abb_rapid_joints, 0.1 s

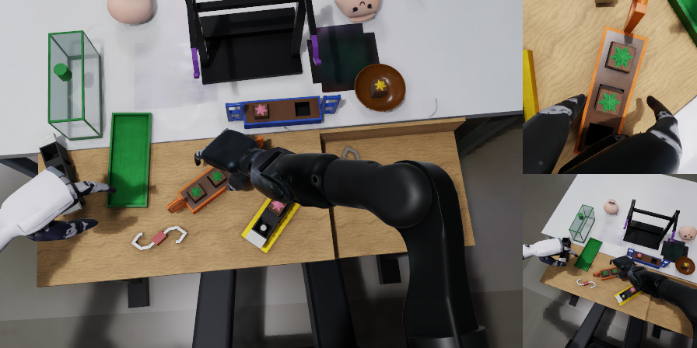R joints -94 -10 122 16 47 7 -14, 451 94 55, -17 21 -96, 66 75 4, 66, tips -3 84 171, -6 166 185, -15 93 120, -33 96 122, -55 97 120. L joints -25 77 -23 -8 -17 -26 -24, 373 265 225, -8 -60 -80, 72 -59 37, 52, tips -1 103 160, -1 176 166, 8 104 106, 27 105 107, 46 109 109. Camera 223 20 1014, 23 -2 -97, -7 -100 0
T_ROB_R: MoveAbsJ [-93.7,-9.9,121.9,16.2,47.1,7.3,-14.0], vmax, fine, tool0;
T_ROB_R: g_MoveTo 66.3;
T_ROB_R: Set_thumb [-3.3,83.7,171.1];
T_ROB_R: Set_index [-5.7,166.0,184.8];
T_ROB_R: Set_middle [-15.5,92.9,119.9];
T_ROB_R: Set_ring [-33.3,95.6,122.2];
T_ROB_R: Set_little [-54.7,96.6,119.5];
T_ROB_L: MoveAbsJ [-25.1,76.9,-23.3,-7.9,-16.8,-26.4,-23.6], vmax, fine, tool0;
T_ROB_L: g_MoveTo 51.5;
T_ROB_L: Set_thumb [-1.3,102.5,160.3];
T_ROB_L: Set_index [-1.3,176.5,166.2];
T_ROB_L: Set_middle [8.4,103.6,106.1];
T_ROB_L: Set_ring [27.1,104.8,106.8];
T_ROB_L: Set_little [45.7,109.1,109.4];

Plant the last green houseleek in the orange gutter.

T_ROB_R: MoveAbsJ [-93.7,-9.9,121.9,16.3,47.1,7.2,-13.9], vmax, fine, tool0;
T_ROB_R: g_MoveTo 73.4;
T_ROB_R: Set_middle [-15.5,93.0,119.8];
T_ROB_L: g_MoveTo 56.3;
T_ROB_L: Set_index [-1.2,175.9,166.3];
